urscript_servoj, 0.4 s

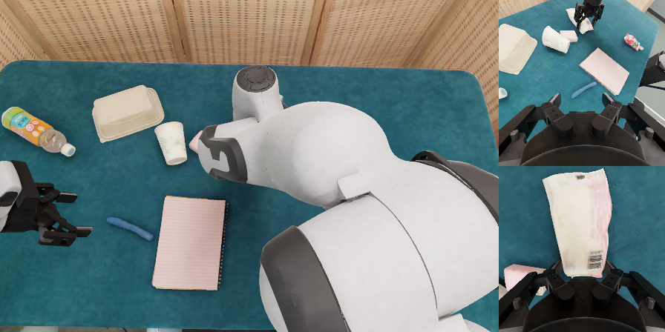R joints 28 32 -6 -119 6 150 -3, 540 -37 15, -1 0 -100, -41 -91 1, 85. L joints 3 -14 25 -162 -41 136 64, 338 316 138, 18 -52 -83, -78 -60 20, 85. Camera 172 -29 865, 37 0 -93, 3 -100 1
servoj([0.4844, 0.5567, -0.1077, -2.0801, 0.1119, 2.6209, -0.0604]) # right
rq_move(0) # right
servoj([0.0482, -0.2510, 0.4336, -2.8260, -0.7182, 2.3714, 1.1215]) # left
rq_move(0) # left

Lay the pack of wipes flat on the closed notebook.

servoj([0.4936, 0.5638, -0.1129, -2.0765, 0.1208, 2.6289, -0.0249]) # right
rq_move(157) # right
